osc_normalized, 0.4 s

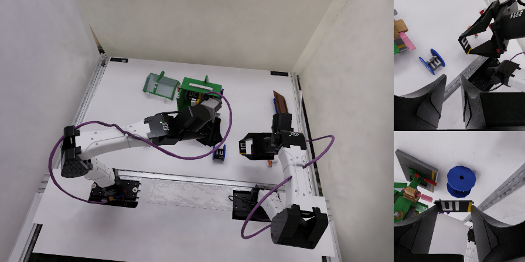R 194 -229 148, 29 28 -91, -93 -13 -33, 54. L 180 -105 248, 46 -69 -56, -56 -71 42, 25. Camera -161 -50 922, 47 3 -88, 10 -99 2

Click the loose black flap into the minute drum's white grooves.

[0.039, 0.163, 0.198, 0.365, -0.305, 0.028, 0.70, 0.000, 0.000, 0.005, 0.000, 0.000, 0.000, 0.44]
